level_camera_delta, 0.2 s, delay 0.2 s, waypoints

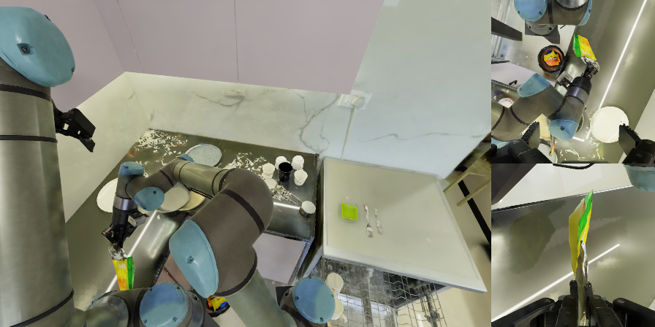R -488 784 317, -32 79 -53, -42 -61 -67, 9. L -407 336 362, -4 99 12, -99 -3 -10, 87. Camera 935, -1 74 68, 100 2 0

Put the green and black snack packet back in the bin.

R623463535531517476492 L500500499500500500501
